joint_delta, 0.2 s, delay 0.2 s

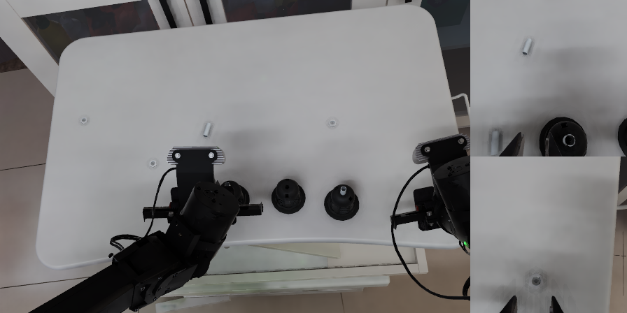R joints 32 72 45 -24 10 16, 292 -171 41, 56 12 -82, 21 -98 0, 24. L joints -42 64 42 -18 -33 -28, 290 168 82, 75 2 -66, 2 -100 -1, 19. Camera 0 11 849, 40 14 -90, 5 -99 -13

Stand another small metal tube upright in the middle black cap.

R500500500500500500501 L607574639290653507501
